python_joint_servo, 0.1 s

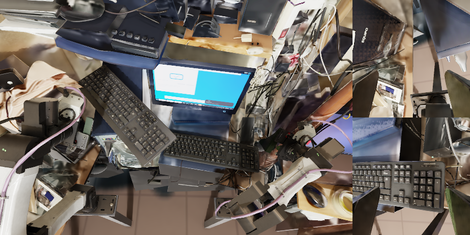R joints -57 60 50 -51 -51 -25, 214 -414 182, 82 17 -55, -9 -91 -41, 87. L joints -7 51 81 -75 -5 13, 184 310 301, 70 0 -71, -22 -95 -22, 87. Camera -129 -21 911, 53 -1 -85, 2 -100 3
right.servo_j([-0.996, 1.045, 0.874, -0.894, -0.892, -0.437])
right.gripper.move(0.087)
left.servo_j([-0.124, 0.890, 1.410, -1.316, -0.090, 0.223])
left.gripper.move(0.087)

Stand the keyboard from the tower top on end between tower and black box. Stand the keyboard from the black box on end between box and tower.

right.servo_j([-1.149, 1.179, 0.794, -0.983, -1.091, -0.670])
left.servo_j([-0.306, 0.800, 1.336, -1.218, -0.245, 0.212])
